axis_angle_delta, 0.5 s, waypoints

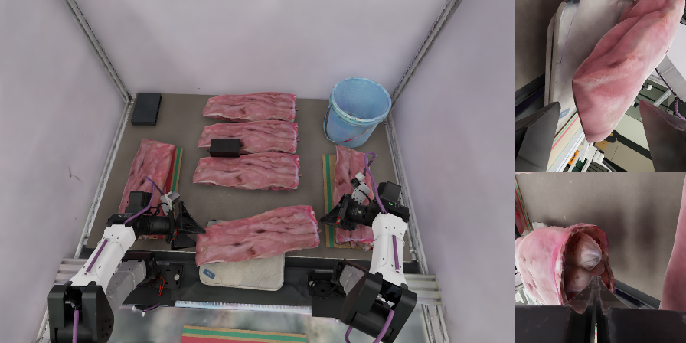R 179 -245 121, 38 64 -67, -7 -70 -71, 0. L 111 153 99, 16 -87 -47, 24 -43 87, 86. Camera -110 -48 968, 47 2 -88, 4 -100 0

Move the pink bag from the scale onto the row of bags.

right position: -0.4 2.0 -0.6; rotation: 0.65 0.18 0.74 5.3; gripper: 0.0
left position: -0.8 -1.9 0.0; rotation: -0.42 0.01 -0.91 6.7; gripper: 8.5
